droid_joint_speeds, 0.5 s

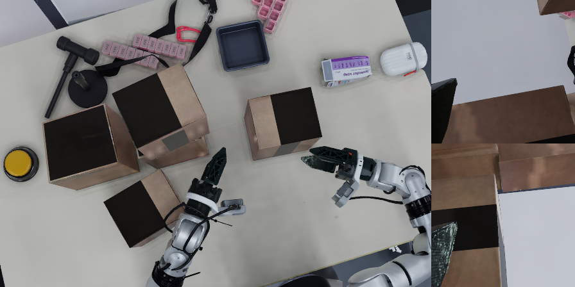R joints -15 -67 7 4 -16 -54 -1, 294 -137 223, 54 84 5, 4 -9 100, 82. L joints -39 44 -12 -27 37 -2 -39, 350 46 266, 75 -66 -9, 0 14 -99, 82. Camera 200 105 1547, 14 -5 -99, -33 -94 0

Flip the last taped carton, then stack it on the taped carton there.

[0.20, 0.20, -0.24, 0.37, -0.62, -0.22, -0.40, 0.00, 0.29, -0.34, -0.35, 0.12, 0.50, 0.13, 0.45, 0.00]
